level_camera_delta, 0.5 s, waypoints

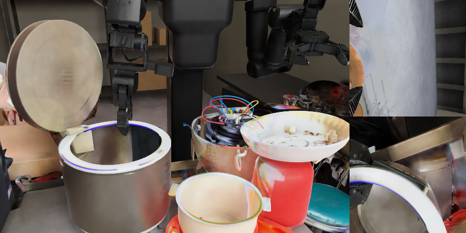R -143 361 775, -8 100 -2, -5 -3 -100, 22. L 380 169 719, 1 30 -95, -100 0 -1, 95. Camera 546, 0 38 93, 100 0 0

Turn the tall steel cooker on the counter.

R472499512501472501478
